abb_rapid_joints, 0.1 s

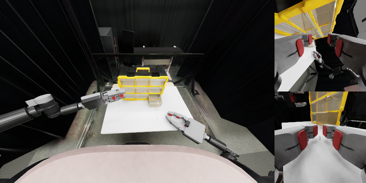R joints -122 70 -91 69 -43 69 -146, 368 -267 41, 63 77 -7, 78 -63 0, 24. L joints -106 -36 139 -107 -157 22 39, 459 99 223, 44 -90 -9, -24 -21 95, 61. Torso joints 21. Base. Camera 78 -1 675, 66 -1 -75, -1 -100 0
T_ROB_R: MoveAbsJ [-121.6,70.3,-90.8,68.5,-42.6,69.2,-145.8], vmax, fine, tool0;
T_ROB_R: g_MoveTo 23.7;
T_ROB_L: MoveAbsJ [-105.7,-36.3,139.3,-107.1,-156.8,22.3,38.9], vmax, fine, tool0;
T_ROB_L: g_MoveTo 60.5;
Set_torso [20.7];
Set_base [0.0,0.0,0.0];

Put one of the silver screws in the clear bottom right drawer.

T_ROB_R: MoveAbsJ [-121.0,70.7,-91.3,67.7,-42.6,69.1,-146.3], vmax, fine, tool0;
T_ROB_R: g_MoveTo 24.3;
T_ROB_L: g_MoveTo 60.4;
